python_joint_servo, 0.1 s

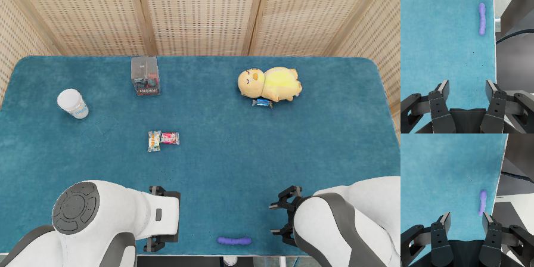R joints 6 -27 -19 -168 23 134 19, 300 -230 150, -3 43 -90, -100 2 5, 48. L joints -21 -28 -11 -166 -28 143 37, 295 44 179, 1 -24 -97, -100 2 -2, 54. Camera 255 -50 858, 36 2 -93, 1 -100 -2
right.servo_j([0.109, -0.470, -0.327, -2.936, 0.398, 2.334, 0.338])
right.gripper.move(0.048)
left.servo_j([-0.372, -0.494, -0.188, -2.896, -0.491, 2.490, 0.645])
left.gripper.move(0.054)

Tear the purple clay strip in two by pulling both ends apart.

right.servo_j([0.253, -0.266, -0.441, -2.975, 0.659, 2.472, 0.078])
right.gripper.move(0.046)
left.servo_j([-0.597, -0.191, -0.197, -2.848, -0.848, 2.784, 0.783])
left.gripper.move(0.048)
